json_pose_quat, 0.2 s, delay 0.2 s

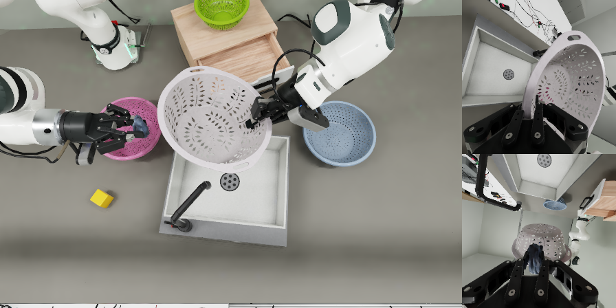R 557 -218 428, 1 100 -9, -98 -1 -18, 33. L 524 59 373, 18 -69 -70, 10 -69 71, 15. Camera 843 23 1026, -34 -3 -94, 1 100 -4
{"right": {"position": [0.557, -0.218, 0.428], "rotation": [0.521, -0.565, 0.472, 0.431], "gripper": 0.033}, "left": {"position": [0.524, 0.059, 0.373], "rotation": [0.383, 0.918, 0.082, 0.066], "gripper": 0.015}}

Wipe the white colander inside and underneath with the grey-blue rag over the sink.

{"right": {"position": [0.552, -0.156, 0.403], "rotation": [0.602, -0.453, 0.419, 0.507], "gripper": 0.000}, "left": {"position": [0.541, 0.074, 0.394], "rotation": [0.506, 0.861, 0.036, 0.036], "gripper": 0.000}}
